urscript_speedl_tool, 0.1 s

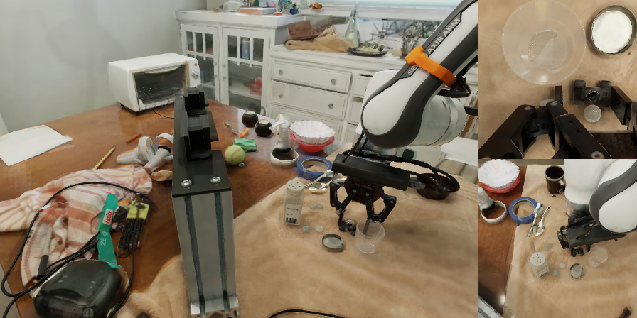R 257 475 499, -13 97 -21, -85 0 53, 52. Camera 491, -1 51 86, 100 1 0

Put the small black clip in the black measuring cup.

speedl(in_tool([-0.001, -0.001, 0.007, 0.00, 0.00, 0.00]), a=5)
rq_move(104)
